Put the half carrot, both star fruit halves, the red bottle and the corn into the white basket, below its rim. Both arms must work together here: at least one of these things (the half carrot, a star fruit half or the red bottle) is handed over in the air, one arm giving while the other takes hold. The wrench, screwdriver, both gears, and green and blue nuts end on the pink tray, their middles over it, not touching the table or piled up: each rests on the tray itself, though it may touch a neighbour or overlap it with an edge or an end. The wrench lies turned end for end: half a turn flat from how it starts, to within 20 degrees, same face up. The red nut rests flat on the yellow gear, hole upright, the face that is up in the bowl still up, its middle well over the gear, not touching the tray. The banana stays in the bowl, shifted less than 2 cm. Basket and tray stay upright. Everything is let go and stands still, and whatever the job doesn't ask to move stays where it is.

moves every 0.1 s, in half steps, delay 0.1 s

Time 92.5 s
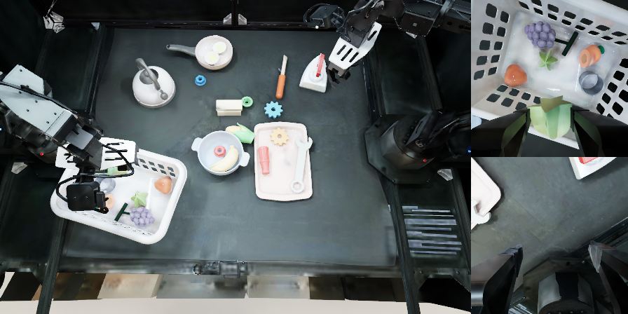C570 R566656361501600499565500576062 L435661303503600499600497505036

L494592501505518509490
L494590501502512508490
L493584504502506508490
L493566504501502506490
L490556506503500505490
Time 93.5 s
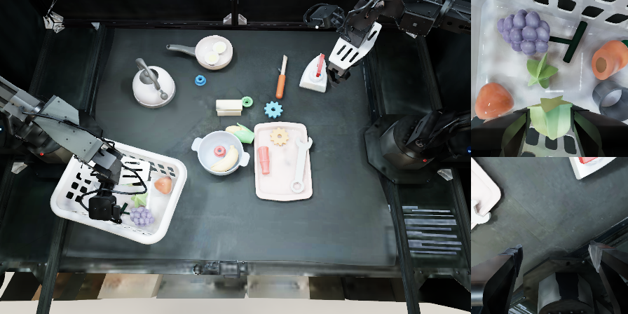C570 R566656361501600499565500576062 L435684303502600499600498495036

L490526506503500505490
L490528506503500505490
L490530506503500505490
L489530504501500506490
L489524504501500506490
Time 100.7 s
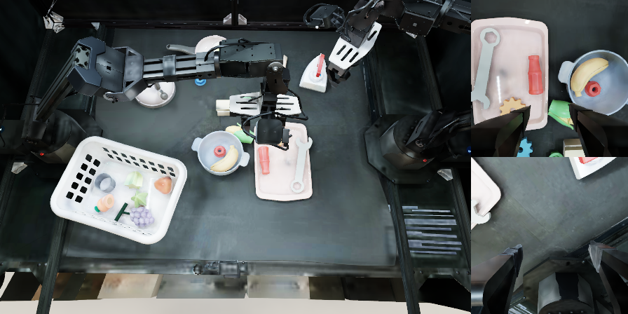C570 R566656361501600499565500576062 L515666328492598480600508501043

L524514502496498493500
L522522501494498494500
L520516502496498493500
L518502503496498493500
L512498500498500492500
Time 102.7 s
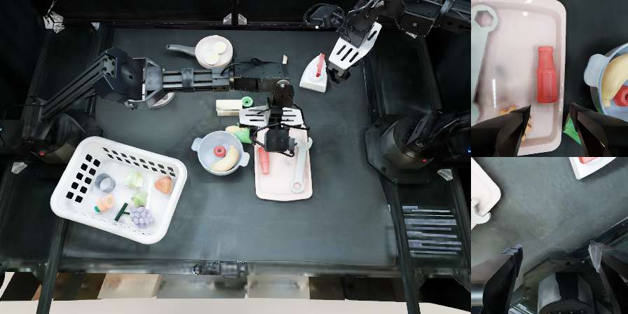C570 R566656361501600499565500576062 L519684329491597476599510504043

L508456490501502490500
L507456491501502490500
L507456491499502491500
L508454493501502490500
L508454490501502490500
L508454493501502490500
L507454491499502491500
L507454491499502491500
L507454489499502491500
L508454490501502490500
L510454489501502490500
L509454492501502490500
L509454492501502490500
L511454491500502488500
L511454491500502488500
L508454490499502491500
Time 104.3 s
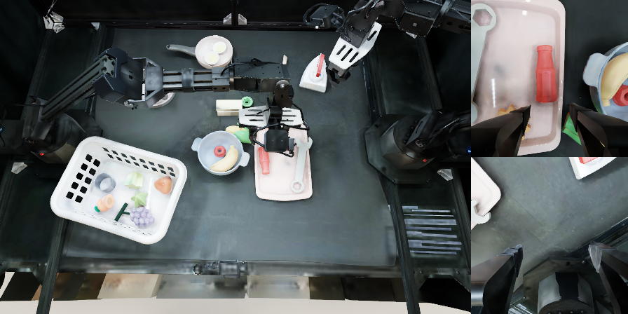C570 R566656361501600499565500576062 L519684329491597476599510504043

L508454490499502491500
L507454489499502491500
L510456489500502488500
L511456491500502488500
L509456492499502491500
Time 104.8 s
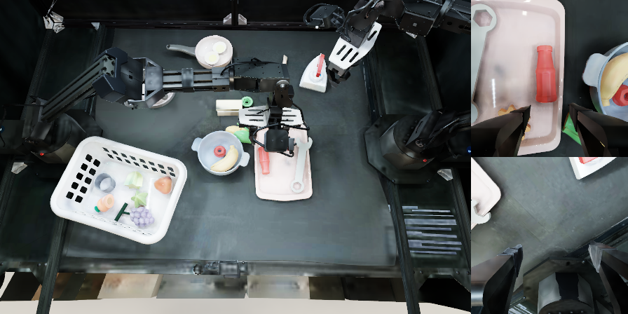C570 R566656361501600499565500576062 L519684329491597476599510504043

L508454490499502491500
L508454490499502491500
L510458489501502490500
L510458489501502490500
L510470482501500490500
L511482475501500490500
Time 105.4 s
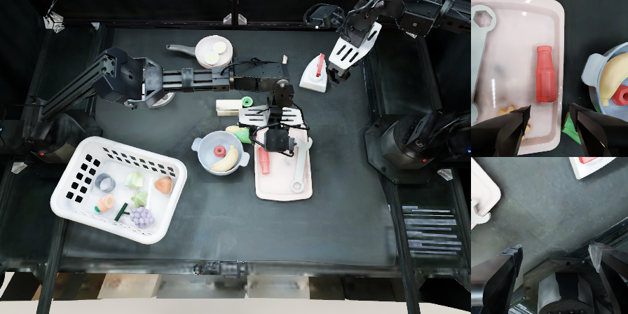C570 R566656361501600499565500576062 L519683329491597476599510504043

L508486474499502491500
L508484474499502491500
L507482477499502491500
L507480480500502493500
L507478480500502493500
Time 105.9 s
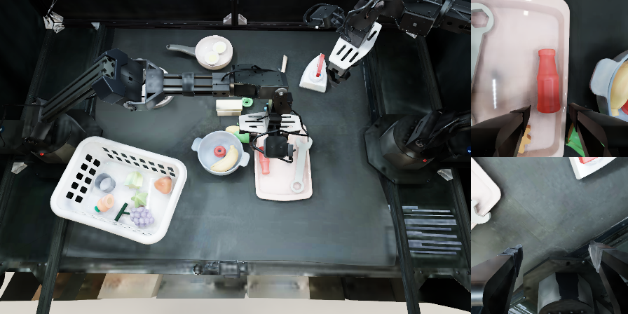C570 R566656361501600499565500576062 L519688327492597476599510504043

L507478480500502493500
L506482483500502493500
L506482483500502493500
L504478484500502493500
L505472485500502493500
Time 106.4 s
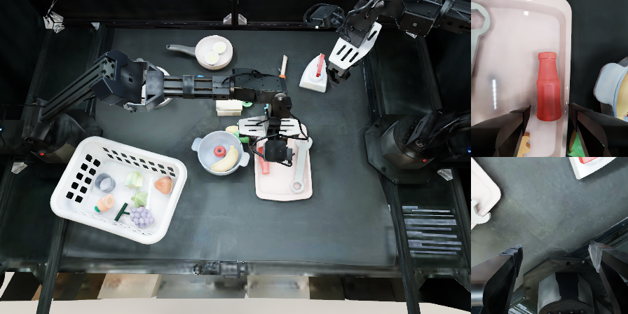C570 R566656361501600499565500576062 L519691326492597476599509504043

L506468487500502493500
L506466487500502493500
L506466487500502493500
L506464487500502493500
L509464488499502491500
L509464488499502491500
L507466489500502493500
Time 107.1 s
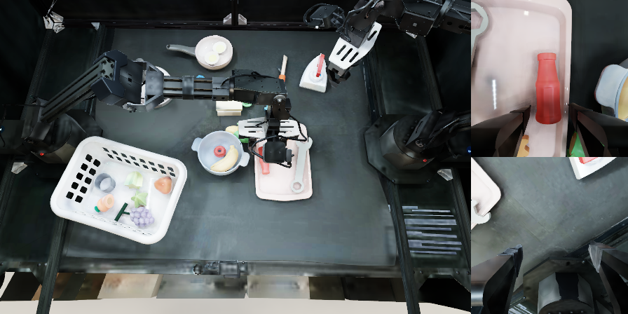C570 R566656361501600499565500576062 L519691326492597476600509504043

L506468490499502494500
L506468490499502494500
L506468490499502494500
L505470493
L507470491499502494500
L507470491499502494500
L505470493501502495500
L505470493501502495500
L507470491500502493500
L507468491499502494500
L507468491499502494500
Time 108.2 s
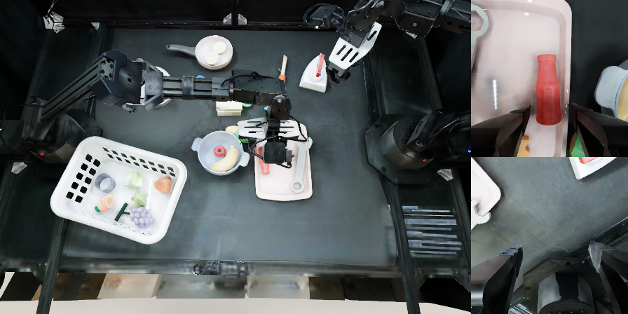C570 R566656361501600499565500576062 L519691325492597476600509504043

L507468491499502494500
L508468493499502494500
L508468493500502493500
L509468492500502493500
L509468492500502493500
L509468492500502493500
L510470494500502493500
L512472493500502493500
L510476494500500493500
L510478494499500494500
L507478496500500496460
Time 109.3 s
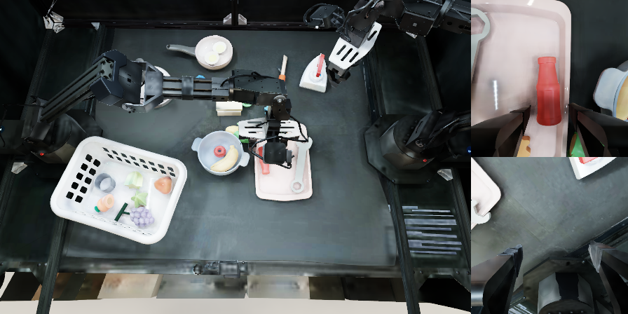C570 R566656361501600499565500576062 L519690325493597476600508503043

L507478496500500496460
L507480496500500496472
L508480498500500496474
L508480498500500496474
L507482496500500496474
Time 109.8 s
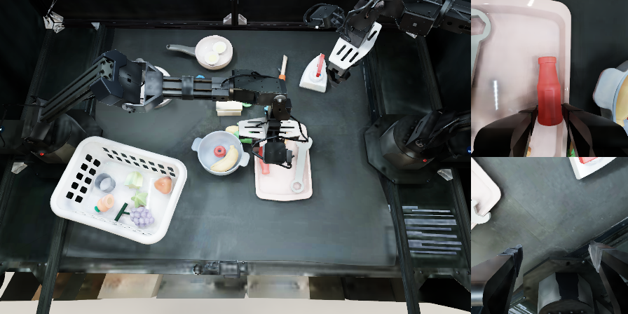C570 R566656361501600499565500576062 L519690325493597476600508503027

L507484496
L507484496
L507482496
L507484496
L507484496
L507484496
L507484496
L507484496
L505484497
L502486496
L503488498
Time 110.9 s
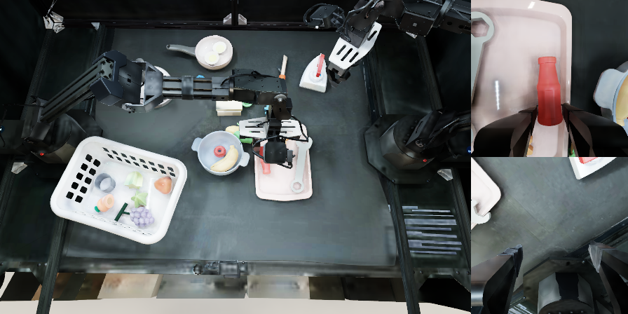C570 R566656361501600499565500576062 L520689325493597476600508503027

L502490499
L502492499
L502492499
L502492499
L502492499
L502492499
L502492499
L502494499
L502496499
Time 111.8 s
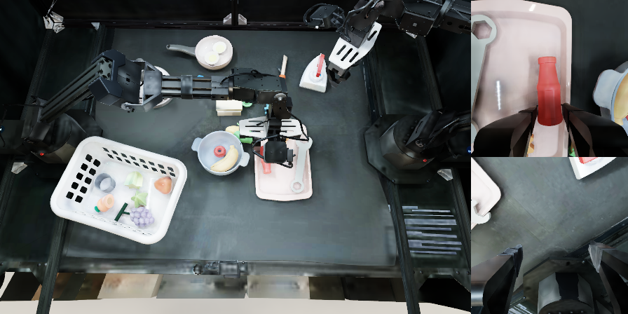C570 R566656361501600499565500576062 L520688324494597476600507503027

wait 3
L500470504
L501442509
L502448511
L498442508503500498490
L495432507
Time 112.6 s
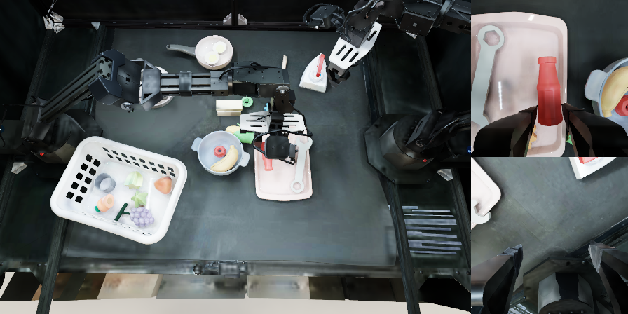C570 R566656361501600499565500576062 L520680324494597476600506502027

L493416509506500499490
L494440506
L472456500
L449462493504500500490
L436454489506500499490
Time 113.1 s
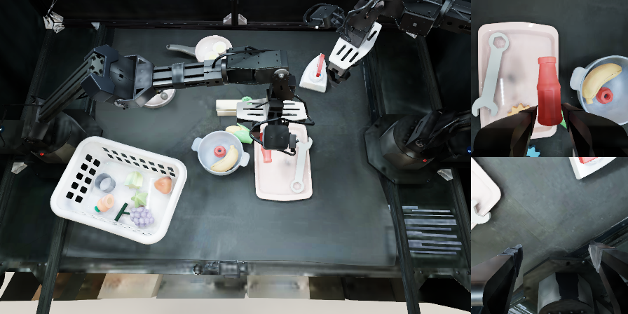C570 R566656361501600499565500576062 L517667325495598479600505502027

L454476490
L448492491
L433502493504502502490
L421496491
L441500491
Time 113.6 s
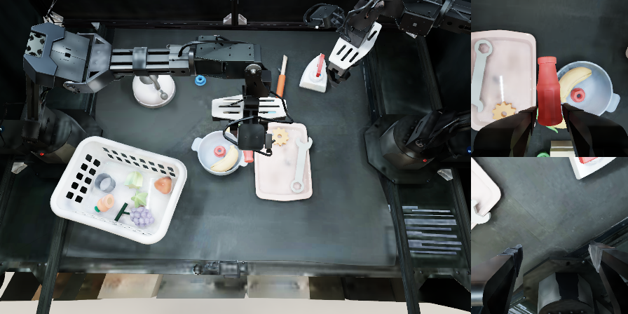C570 R566656361501600499565500576062 L505659323497598481600503502027

R495508487500510500476 L441504491505502504490
R487514473500518500476 L431506489505502504490
R483518463500522500487 L418500488506502503490
R488514472500512500500 L441504491
R488516472500514500500 L441508491505500504490
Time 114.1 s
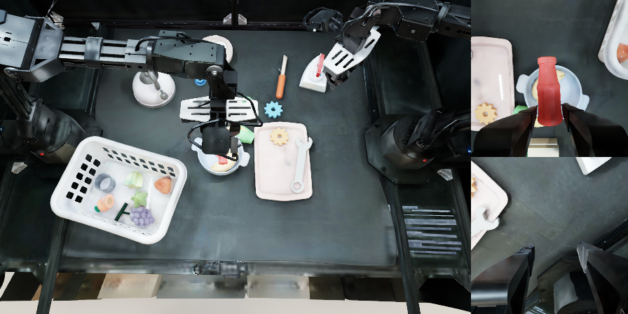C570 R564658358501600499573500568039 L491655320499599484600501500027

R486518469500522500500 L429510490504500507490
R484522461499524498500 L418506488506500506490
R490514471499514498500 L443510489503500505490
R490516471499514498500 L442512492503500505490
R488520468500520500500 L432512491506500506490
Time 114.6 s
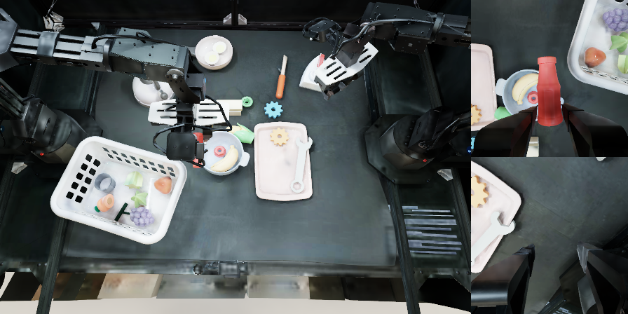C570 R562661352501600499583500556039 L478651317500599486600500500026

R484524461500524500500 L419506489506500506490
R490518471499514498500 L441512491504500507490
R490518471499516498500 L442514492504500507490
R489520469499520498500 L432514491507500508490
R484524461499524498500 L420508487507502508490
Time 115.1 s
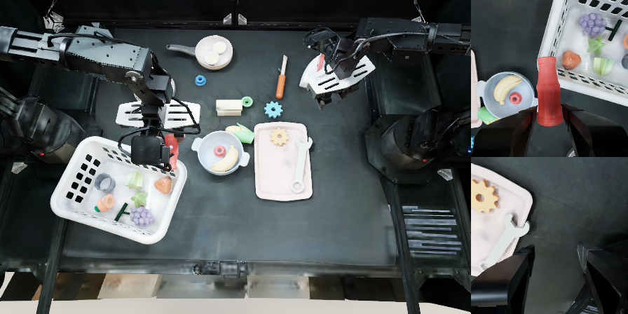C570 R558664345501600499591500541039 L464648315501599488600499499026

R490518471501514497500 L444514491504502507490
R493520472501516497500 L442516492505500509490
R489520469502520499500 L433514493508498509490
R488524463502524499500 L421510488508500509490
R491518473499514498500 L444516491505502509490
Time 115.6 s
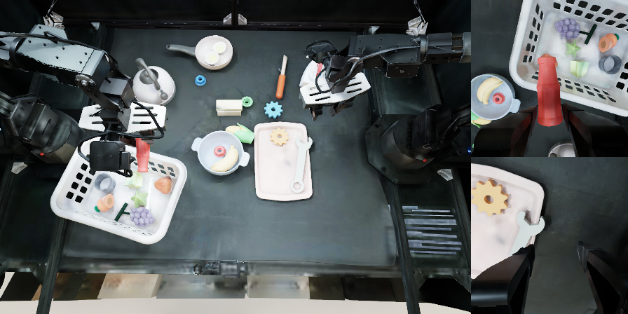C570 R555668339501600499597500524039 L450644312502599490600498499026

R491518473499514498500 L442518492505502509490
R490520471501520497500 L435520492508500509490
R487524461502524499500 L421520488511502510490
R493518472502514499500 L447522492508502509490
R493518472502514499500 L455548494508502509490
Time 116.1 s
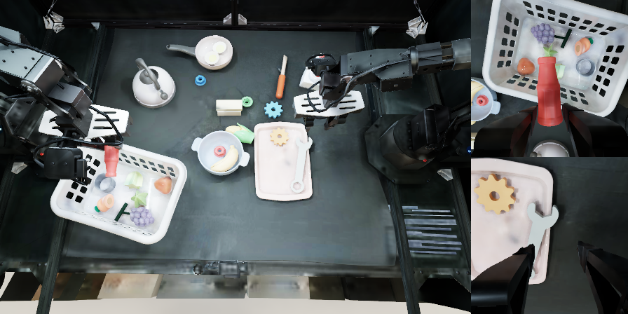C570 R552671332501600499600499508039 L435642309503600492600497497026

R491520468501522497500 L455572499511498510490
R488524463499524498500 L450582494512500509490
R488526463499524498500 L467592496512502509490
R487528466500524500500 L484602500511502510490
R488530468502524499500 L495608503510500508490
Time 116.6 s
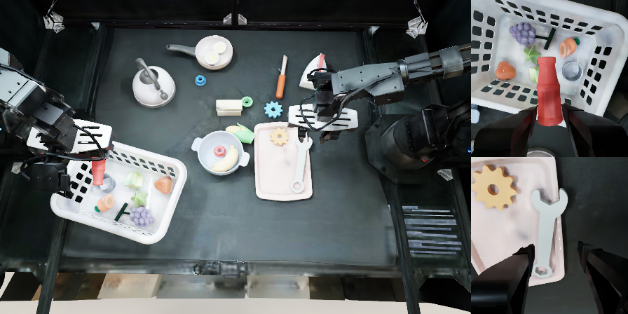C570 R549676325501600498599499489039 L426653307503600494600497496026

R494522478502514499500 L497582506510500508490
R501526486 L496582505511500510490
R501530490502502499500 L497586506511500510490
R501532490 L495590507511500510490
R503524494 L492568507511500510490
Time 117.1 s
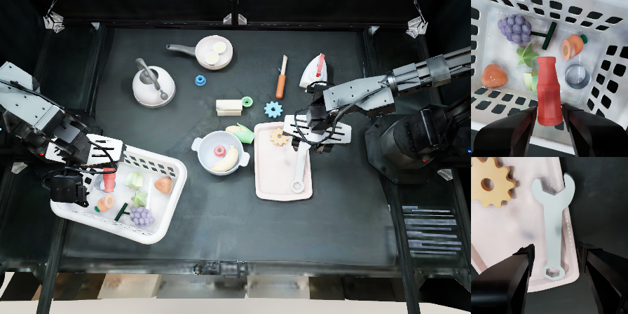C570 R546681321501600498598499479039 L427667307504600496600496496026

R507512496 L491560508508500509490
R508506498 L489558509508500509490
R508504498 L492558510508500509490
R506502499 L492552510509500511490
R506502499 L490548511507500512490
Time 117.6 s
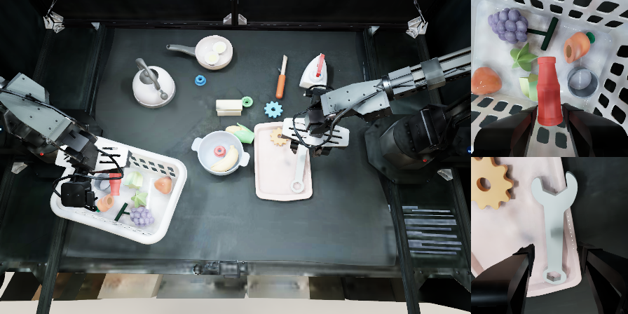C570 R546683321501600499598499479039 L427674306504600497600496496026

R507502500 L487544510506500510490
R506502499 L487544510506500510490
R506502499 L488544512508500509490
R506502499 L488544512509500511490
R506502499 L488536512509500511490
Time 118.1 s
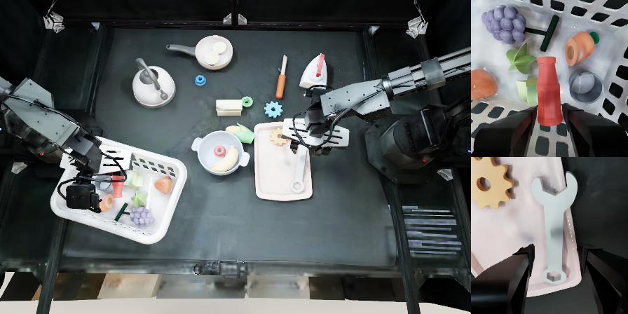C570 R546683321501600499598499479039 L427678306504600497600496496026

R506502499 L487532510508500509490
R506502499 L487528510508500509490
L485528511506500510490
L487526513506500510490
L487526513506500510490
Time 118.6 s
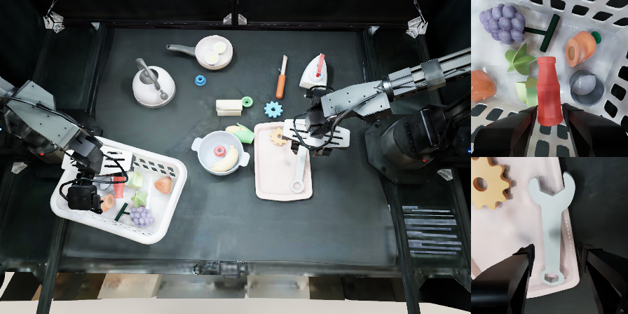C570 R547684321501600499598498479039 L427679306504600497600496496026

L488526512508500509490
L488526512508500509490
L488526512508500509490
L488526512508500509490
L488526512508500509490
L488526512506500510490
L488526512506500510490
L488526512506500510490
L488526512508500509490
L487526513509500511490
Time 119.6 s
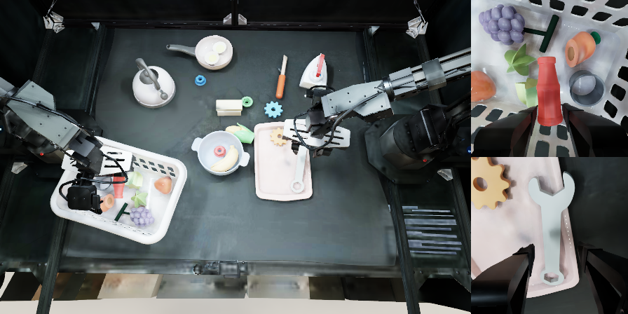C570 R547683320501600499598499480039 L427679306504600497600496496026

L487526513509500511490
L488526512508500509490
L488526512508500509490
L488526512506500510490
L488526512506500510490
L488526512506498510490
L488526512508500509490
L488526512508500509490
L488526512508500509490
L481538518508500509490
L475550524508500509490
L478546522506500510490
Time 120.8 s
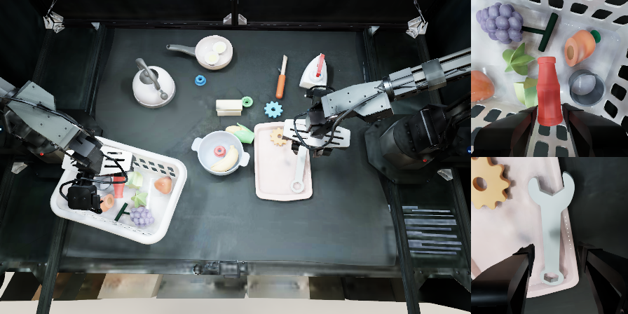C570 R547683320501600499598499480039 L426681307504600497600496496026

L482536517506500510490
L486528515506498510514
L486526515509498511512
L488526514509498511510
L488526514508498509500
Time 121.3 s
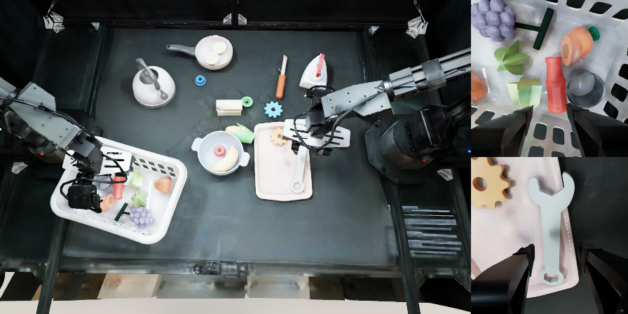C570 R547683320501600499598499480039 L426682307504600497600496495037

L488524514508498509500
L488524514506500510500
R495504487500502500490 L492494510506500510500
R489510474500502500490 L496466505506498510500
R485512467500502500494 L503446501507498508500
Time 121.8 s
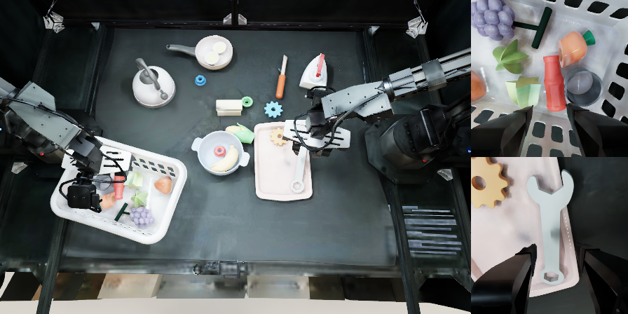C570 R547684319502600499598498479033 L425680307503600498600497495037

R479516461 L504444502507482508500
R476520456 L499444505505468509500
R481528467 L499450505505460509500
R486532485 L501454506505458509500
R489530497 L512464512504456507517
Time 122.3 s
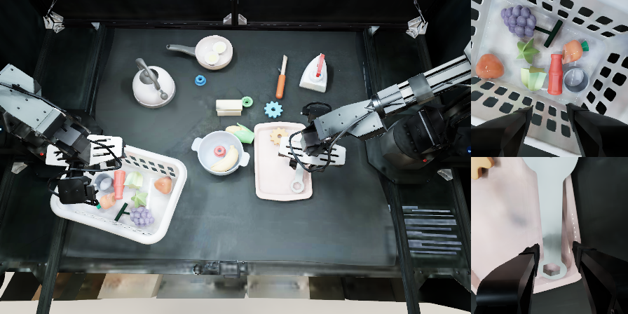C570 R545689312502600499598498479030 L425665307502600498599498514037

R497528502 L520472514504456507517
R501518502 L534480522505454509509
R504510502 L543486526505454509500
R505506504 L557494534505452509500
R505506504 L564498539505452509500
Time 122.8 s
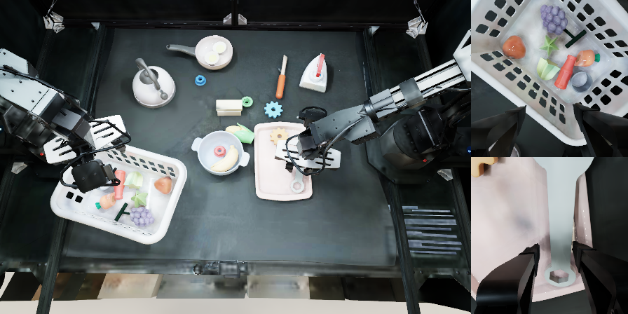C570 R543692311501600499598499478030 L431656309502600498589499546053

R505506504 L571506542505452509500
R505506501 L571510542505452509500
R504504502 L569512543503454510500
R504504502 L568512541502454508500
R504504502 L548516530502468508500
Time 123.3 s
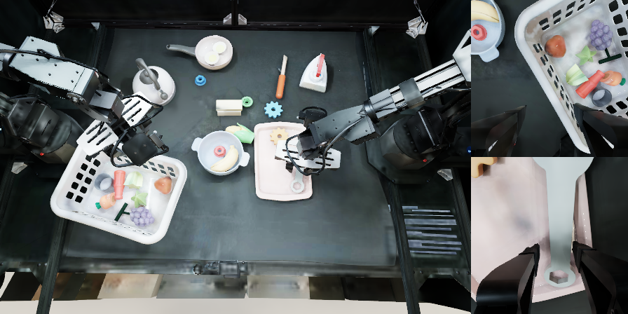C570 R543692311501600499598499478030 L445653316502600498568500574053

R504504502 L541518527504474507500
R504504502 L540518525502476508500
R504504502 L542518529502476508500
R504504502 L537518527502478508500
R504502502 L530520524502484508500
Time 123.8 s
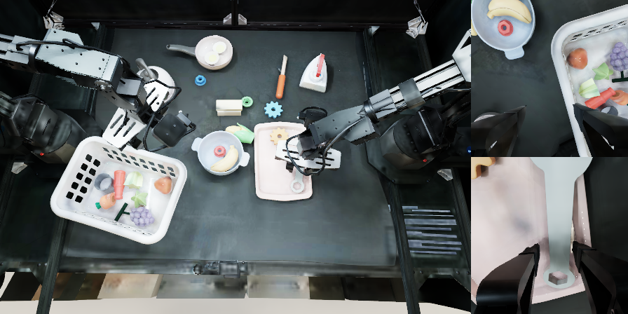C570 R544693311501600499598499478030 L454652320502600498553501585053

L526520520502488508500
L523522519502490508500
L522522517502492508500
L522520517504492507500
L520522518502492508500
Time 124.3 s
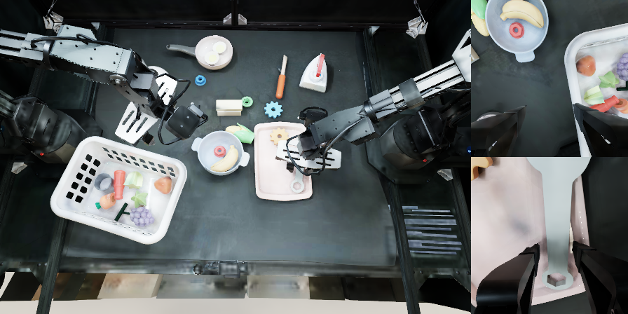C570 R544693311502600499598498478030 L458652322502600498547501588053

L517522518502494508500
L512522516502494508500
L507522512503496505500
L504522511503498505500
L503522510502498508500
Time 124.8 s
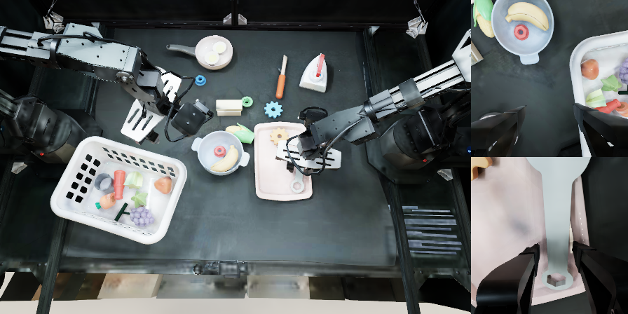C570 R544693311502600499598498478030 L460652323502600498546501589053

L503522510502496508500
L503522510502496508500
L504522511503498505500
L504522511503498505500
L503522510502498508500
L503522510502498508500
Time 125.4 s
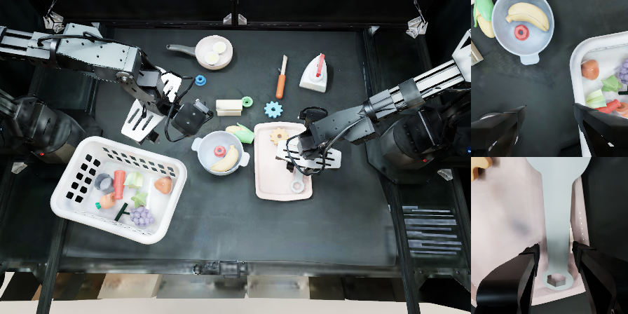C570 R544693311502600499598498478030 L460652323502600498545501589053

L503522510502498508500
L505522509501498506500
L505522509501498506500
L504522511503498505500
L504522511504498507500
L504522511504498507500
L503522510502498508500
L503522510501496506500
L503522510501498506500
L504522511504498507500
L504522511504498507500
L503522510502498508500
L505522509501498506500
L505522509501498506500
L505522509501496506500
R500500500500502500470 L504522511504498507500
R500500500500502500470 L504522511504498507500
R499500498500500500481 L503522510502498508500
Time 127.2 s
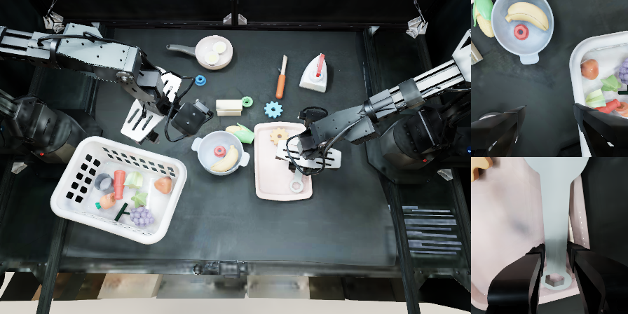C570 R544693311502600499597498478019 L460652323502600498545501589053

R500500500500502500481 L503522510501498506500
R500500500500500500481 L505522509501498506500
L504522511503498505500
L504522511504498507500
L503522510502498508500
L503522510502498508500
L503522510502498508500
L504522511503498505500
L504522511503498505500
L505522509501496506500
L503522510502498508500
L503522510502498508500
L503522510502498508500
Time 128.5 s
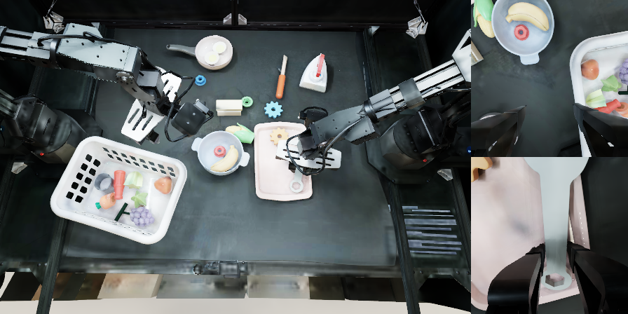C570 R544693311502600499597498478019 L460651323502600498545501589053

L504522511503498505500
L504522511503498505500
L504522511504498507500
L503522510502498508500
L503522510502498508500
L503522510501498506500
L503522510502498508500
L504522511504498507500
L504522511503498505500
L505522509501498506500
L503522510501498506500
L503522510502496508500
L503522510502498508500
L504522511504498507500
L504522511503498505500
L505522509501498506500
R498476504 L503522510501498506500
R495452507 L503522510502498508500
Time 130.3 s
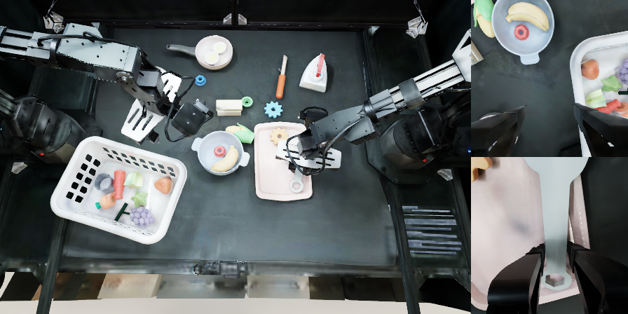C570 R544693311502600499597498477019 L460651323502600498545501589053

R485444518 L504522511504498507500
R475448529 L504522511504498507500
R478468522498480501490 L503522510502498508500
R484482509498462501490 L503522510501498506500
R490492499499426503490 L505522509501498506500
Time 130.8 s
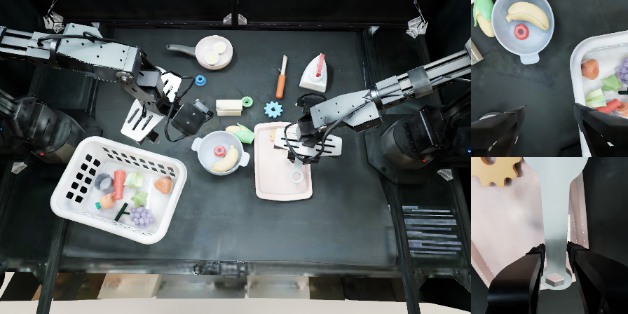C570 R542685316503600499599497485019 L460651323502600498545501589053

R492494498499398503490 L504522511503498505500
R492496498499384503490 L504522511504498507500
R490496499499382503490 L503522510502498508500
R490496499501382502490 L503522510502498508500
R490496499500384500490 L503522510502498508500
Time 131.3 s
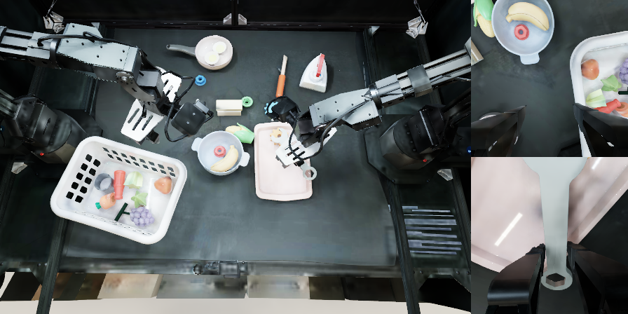C570 R543684316502600500577498564019 L460651323502600498545501589053

R489496497500382500490 L505522509501496506500
R491496496498382501490 L505522509501498506500
R491498496498382501490 L504522511503498505500
R490498494499382503490 L504522511504498507500
R490496494499382503490 L504522511504498507500
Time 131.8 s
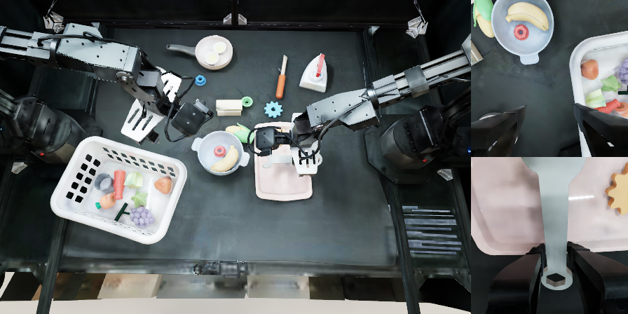C570 R542684317503600501492500600019 L460651323502600498545501589053

R489496493499382503490 L503522510502498508500
R490496492498380501490 L503522510501498506500
R489496490498380501490 L503522510501498506500
R490496492498406501490 L504522511504498507500
R490496492498430501490 L504522511504498507500
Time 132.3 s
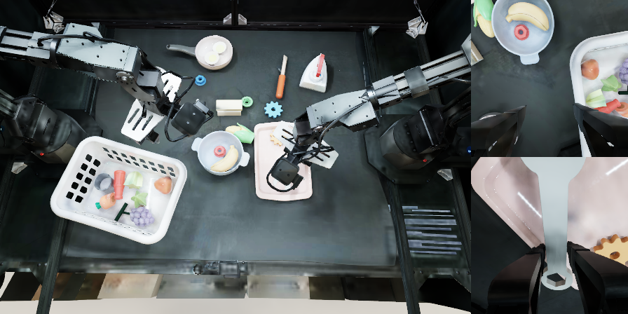C570 R542684318502600501415501552019 L460651323502600498545501589053

R487510498498462501490 L503522510502498508500
R485522502499484503490 L505522509501498506500
R484526505 L505522509501498506500
R488526507 L505522509501496506500
R495524507 L504522511504498507500
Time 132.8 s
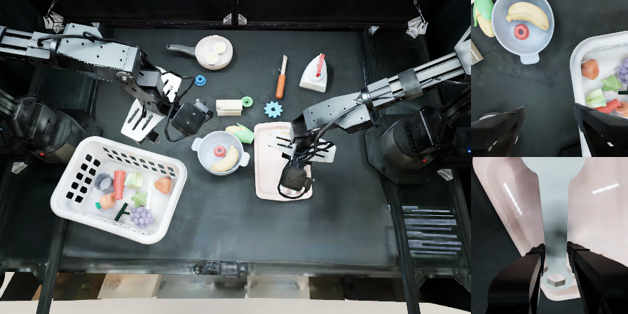C570 R539687318500600501405500531019 L460651323502600498545501589053

R498516504 L504522511504498507500
R501516502 L503522510502498508500
R503518498 L503522510501498506500
R502520499 L505522509501498506500
R502522499 L504522511503498505500
